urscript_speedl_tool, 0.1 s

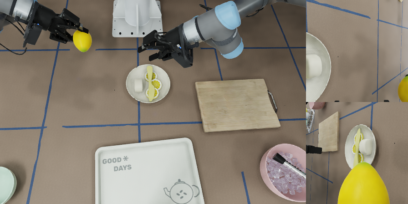R -238 586 530, 77 63 3, -63 77 -8, 59. L 0 587 458, -77 64 2, -64 -77 -3, 63. Camera 801, 4 91 41, 100 -5 0

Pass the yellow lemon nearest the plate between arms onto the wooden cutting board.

speedl(in_tool([0.054, -0.196, 0.137, 1.13, 0.09, 0.13]), a=5) # right
rq_move(199) # right
speedl(in_tool([-0.012, 0.140, -0.023, -1.00, 0.02, 0.07]), a=5) # left
rq_move(27) # left
